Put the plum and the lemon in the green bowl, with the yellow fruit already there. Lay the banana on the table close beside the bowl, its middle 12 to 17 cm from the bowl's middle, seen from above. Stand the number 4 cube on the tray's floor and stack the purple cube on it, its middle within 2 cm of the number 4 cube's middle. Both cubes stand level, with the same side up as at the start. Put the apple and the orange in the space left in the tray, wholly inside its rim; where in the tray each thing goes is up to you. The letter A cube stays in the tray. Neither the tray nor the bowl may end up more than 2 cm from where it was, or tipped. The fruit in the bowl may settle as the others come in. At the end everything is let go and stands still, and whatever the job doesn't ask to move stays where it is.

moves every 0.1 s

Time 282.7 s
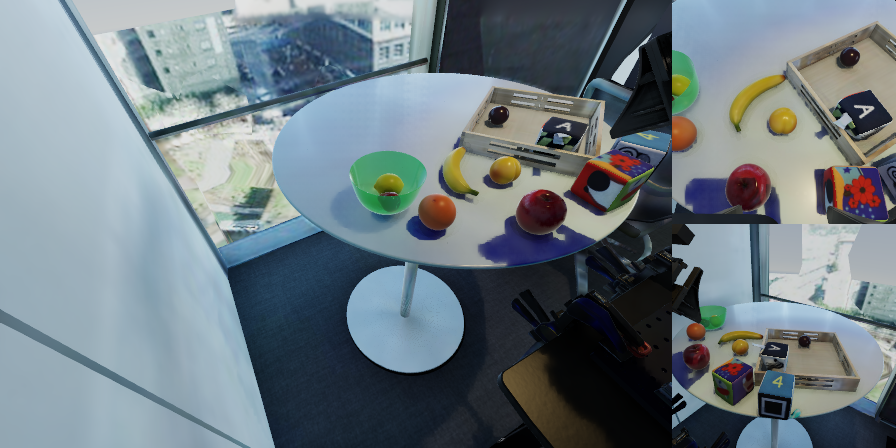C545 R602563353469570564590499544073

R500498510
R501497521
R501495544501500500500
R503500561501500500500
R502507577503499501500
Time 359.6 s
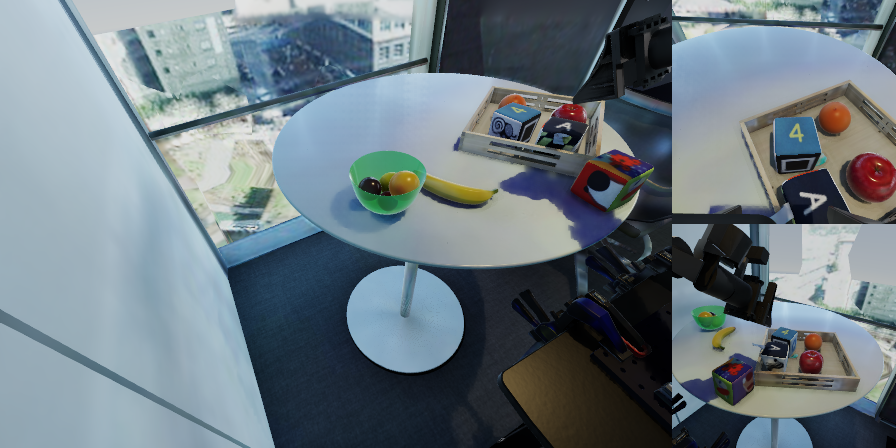C545 R614569392458552574587500549074

R529519452500507500500
R529523451500506500500
R528531454499505500500
R526537457499504500500
R519538469
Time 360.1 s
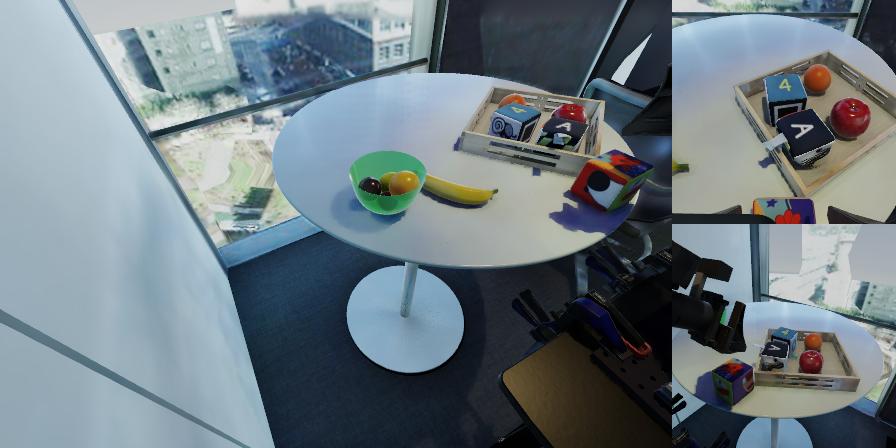C545 R625574372465552578591500541074

R511536479
R503524492
R499516498500496500500
R498510501501496500500
R498509500501496500500
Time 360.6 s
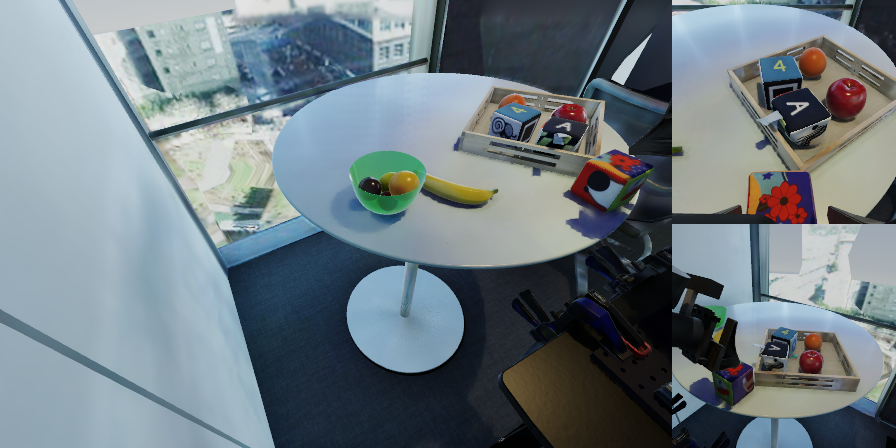C545 R629580367468552579592499538074

R497510499500496500500
R497512498499496501500
R498511498498497501500
R499509499
R499505500
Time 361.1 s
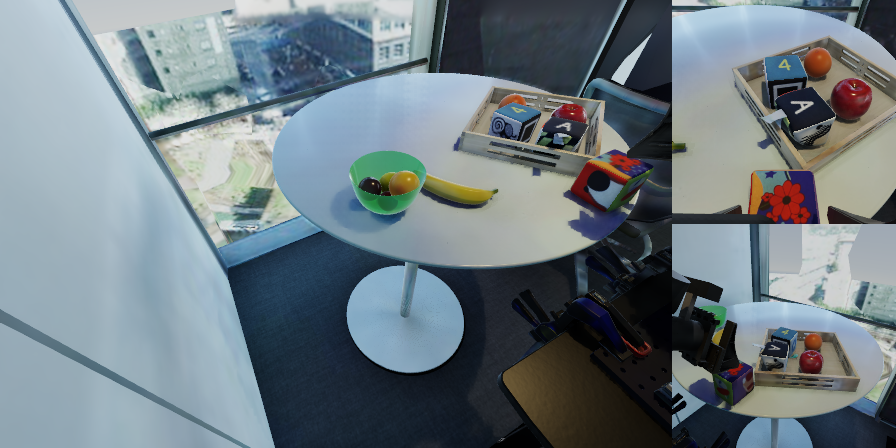C545 R628582367465552578591500541074

R499505501
R500505500
R500505500
R500504500
R501503500
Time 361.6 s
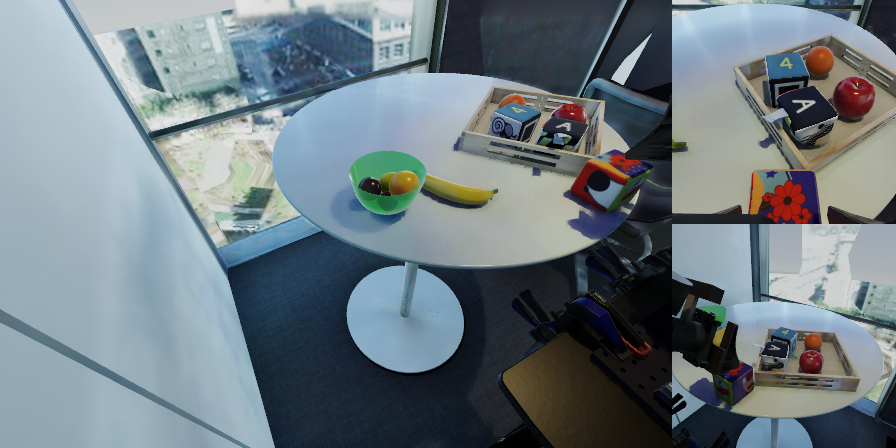C545 R628583367464552578591500542074

hold
hold
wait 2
R498503504
R496507507
R495510510
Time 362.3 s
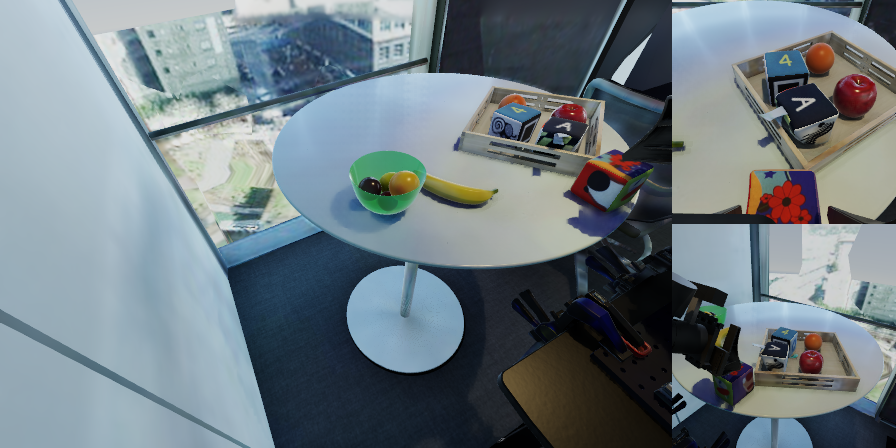C545 R628584368464553577591500542074

R494510511
R495509509
R495508507
R497507505
R498507505
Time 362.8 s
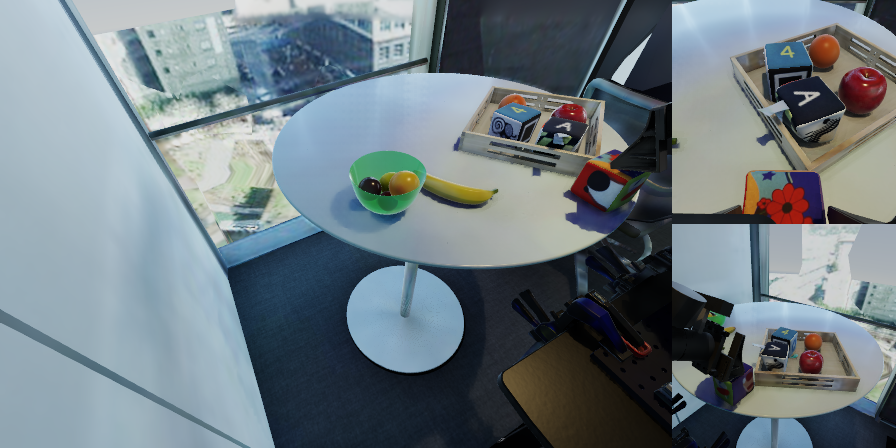C545 R627590370463553576590501543074

R499506505
R499504504
R499503504
R499503503
R499504503
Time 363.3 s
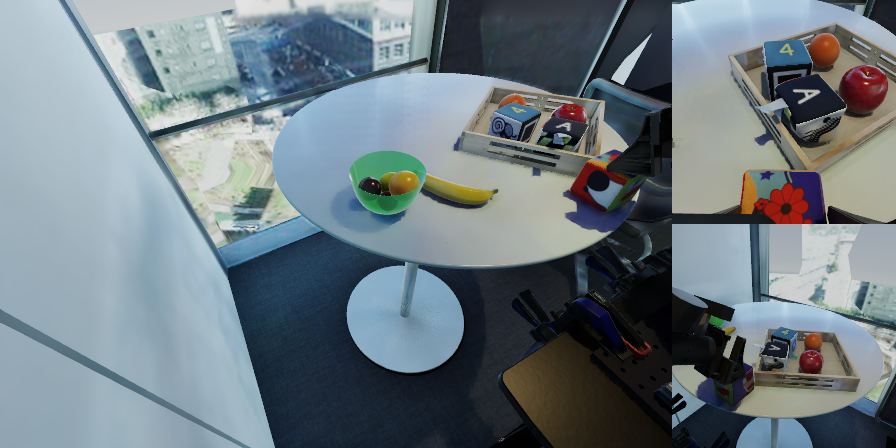C545 R627591370464552577590500543074

R499505502
R499504501
R499503501
R499503500
R499503500
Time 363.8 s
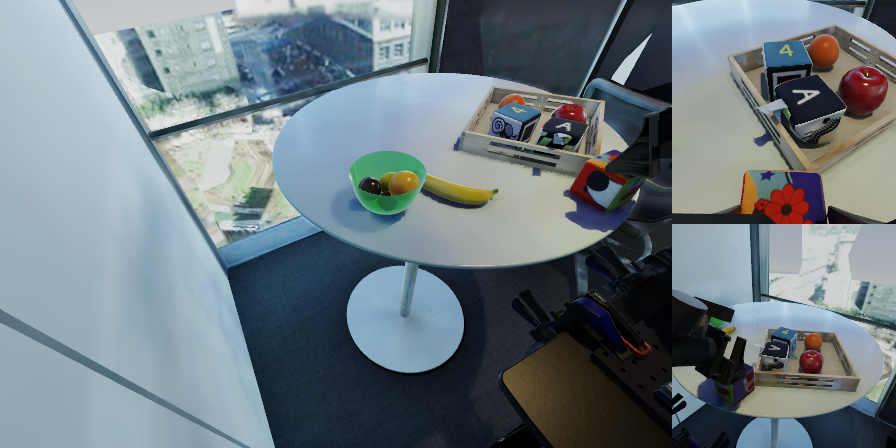C545 R627592371463551578590500543074

R499503500
R499502500
hold
hold
hold
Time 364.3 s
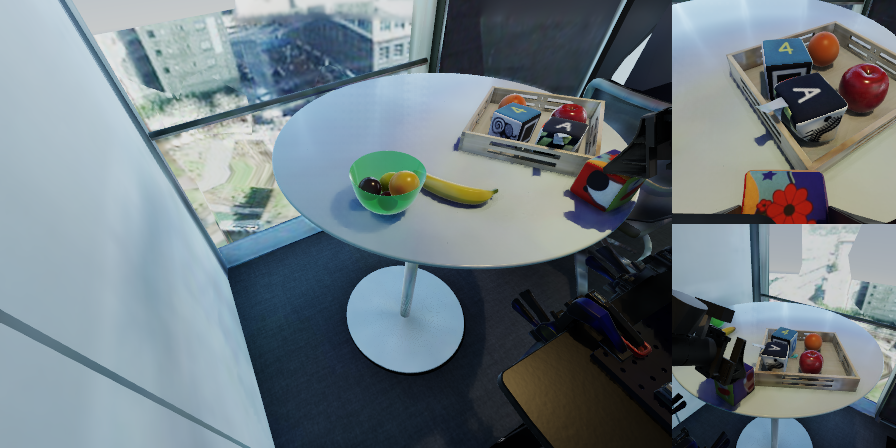C545 R626592371465552578591500541074

hold
R500500500500499500495
R500500500500499500495
R500500500500499500490
R500500500500499500491
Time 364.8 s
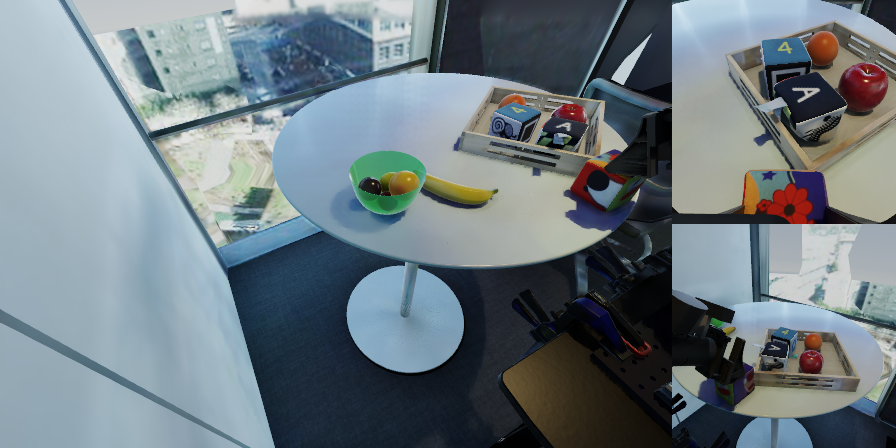C545 R626593371465552578591500541067

R500500500500500500492
R500500500500500500493
R500500500500500500495
R500500500500500500505
R502487496
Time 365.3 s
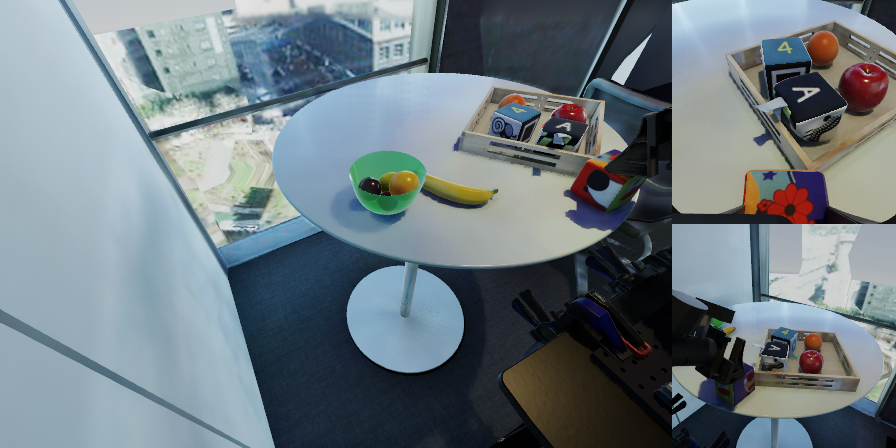C545 R626593371465552578591500541066

R504473491
R505453488500499499500
R505433486501497499500
R500422501503496499500
R493425511502495500500
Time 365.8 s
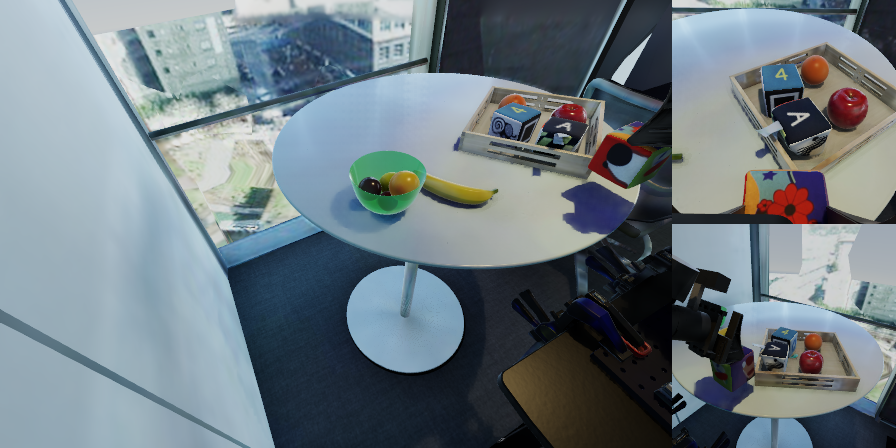C545 R628574371466551579591498541066

R483440523499493501500
R477458532496492501500
R472473536494491501500
R471477536494492501500
R473477537496493501500
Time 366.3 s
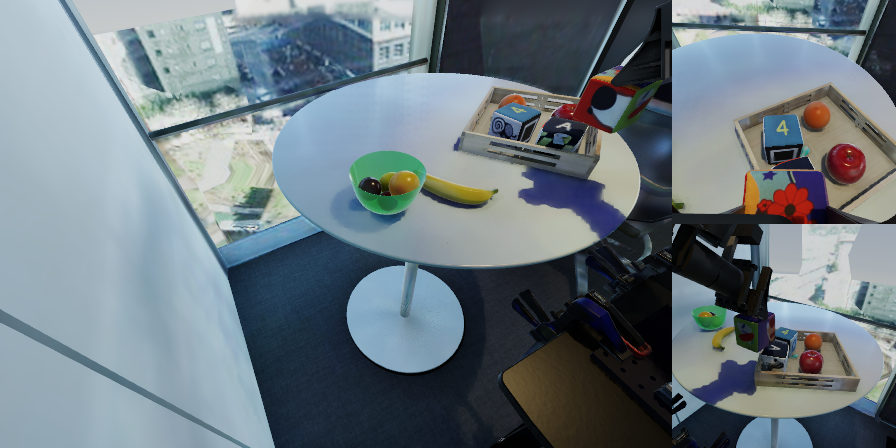C545 R621559390460551576588499547066

R474476538498494501500
R476481537498495501500
R476485535497495501500
R477492533497495500500
R478496531497496500500
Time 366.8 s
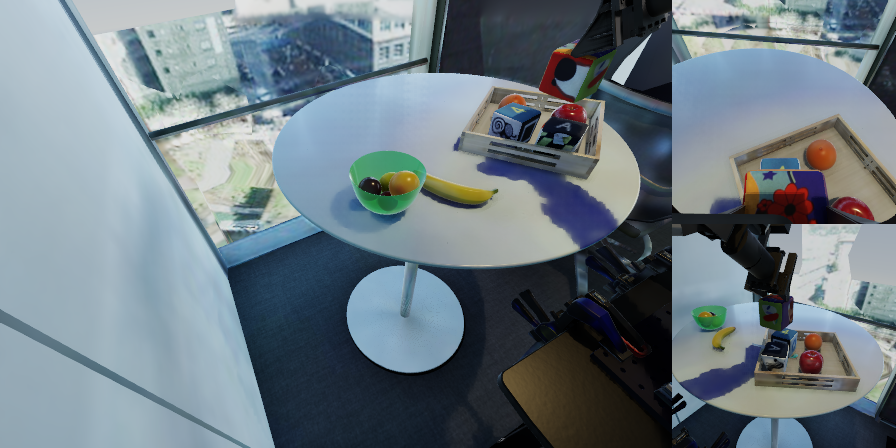C545 R611554410456550574585498552066

R479505527497496500500
R480511525497496500500
R484520522496497500500
R486523520497498501500
R490522515
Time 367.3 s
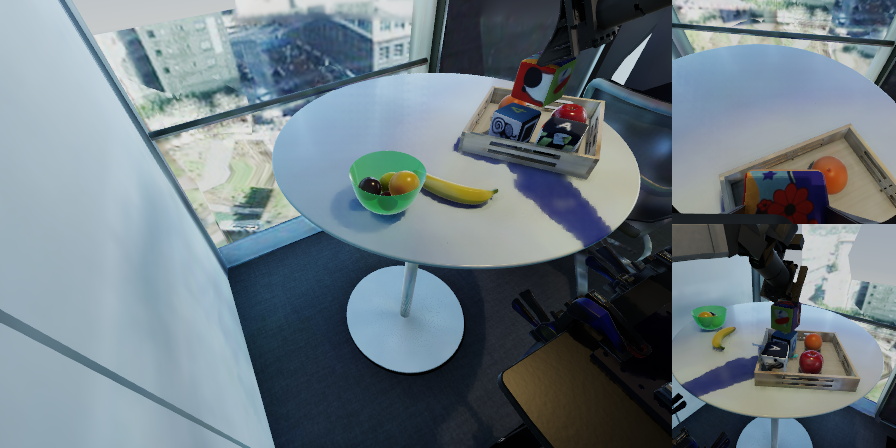C545 R606563422453553571583500555066

R492516512
R492506511
R492501512504499501500
R493497509504499501500
R494497507504499501500
